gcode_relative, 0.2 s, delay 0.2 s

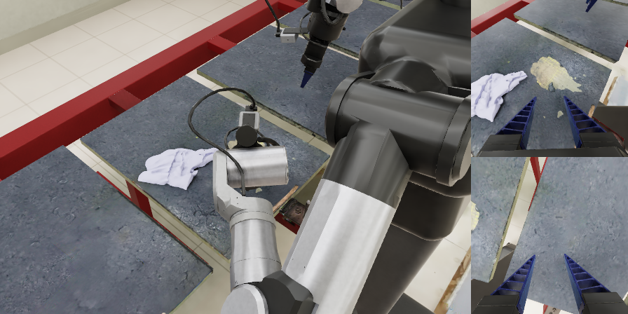R 381 -248 80, 24 10 -97, 40 -92 1, 60. L 297 103 66, 45 -58 -68, -79 -61 0, 59. Camera -90 595 745, 45 -52 -73, -75 -66 0

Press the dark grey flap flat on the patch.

T1 G91 G1 X0.0 Y0.0 Z0.0 A0.0 B0.0 C0.0 S60.2
T2 G91 G1 X0.3 Y0.7 Z0.0 A0.0 B0.0 C0.0 S60.1
